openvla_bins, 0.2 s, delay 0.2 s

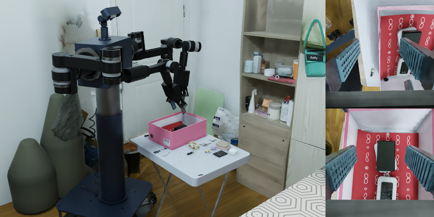R 96 9 2020, 29 68 67, 70 33 -63, 66. L 94 -34 2131, -11 96 24, 66 25 -71, 57. Camera 869, 0 -94 -34

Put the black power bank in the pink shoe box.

129 127 128 129 128 127 205 128 128 128 128 128 128 181
